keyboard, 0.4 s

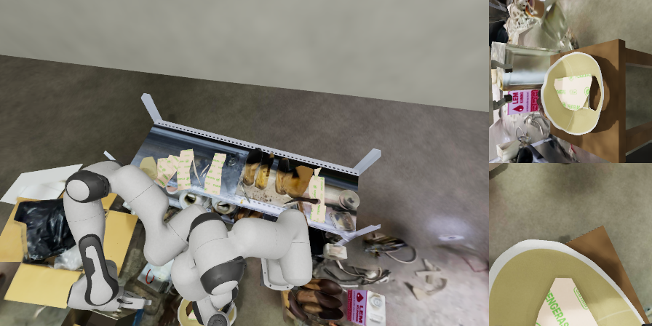R -91 1214 -174, -6 99 -12, -54 -14 -83, 66. L -407 1141 -81, 76 64 -12, -63 77 9, 59. Camera 1527, 2 89 46, 100 -2 0

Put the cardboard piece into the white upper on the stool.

R> f1 w1
